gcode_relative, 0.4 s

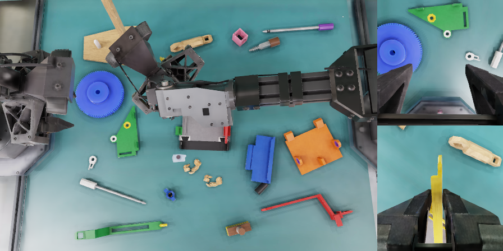R 116 67 132, 57 10 -81, 57 -77 30, 10. L 6 240 224, 0 -33 -95, -100 -1 0, 51. Camera -156 -7 792, 22 4 -97, 0 -100 -5

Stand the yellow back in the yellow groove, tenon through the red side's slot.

T1 G91 G1 X-0.8 Y-11.3 Z2.1 A6.2 B5.3 C-13.1 S0.0
T2 G91 G1 X0.0 Y0.0 Z0.0 A0.0 B0.0 C0.0 S49.9
